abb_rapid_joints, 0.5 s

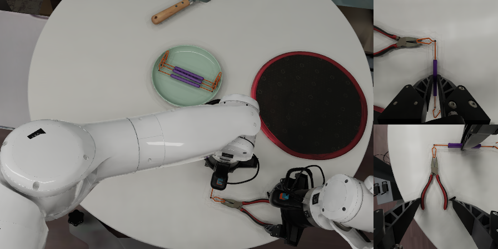R joints -107 -21 75 -119 5 36 50, 269 -228 24, 10 32 -94, 96 -28 1, 72. L joints 17 -95 16 -63 21 -30 -65, 374 -117 22, -1 -1 -100, 25 97 -1, 7. Camera 148 0 865, 36 -5 -93, -2 -100 5
T_ROB_R: MoveAbsJ [-107.0,-21.0,75.4,-118.5,4.6,35.6,50.5], vmax, fine, tool0;
T_ROB_R: g_MoveTo 72.1;
T_ROB_L: MoveAbsJ [16.9,-95.1,15.8,-63.4,21.5,-29.7,-65.5], vmax, fine, tool0;
T_ROB_L: g_MoveTo 6.9;

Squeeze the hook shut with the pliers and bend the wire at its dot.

T_ROB_R: MoveAbsJ [-107.8,-19.9,76.6,-119.6,5.6,36.1,51.0], vmax, fine, tool0;
T_ROB_R: g_MoveTo 72.4;
T_ROB_L: MoveAbsJ [15.8,-94.0,15.3,-64.9,20.8,-29.4,-66.6], vmax, fine, tool0;
T_ROB_L: g_MoveTo 0.0;
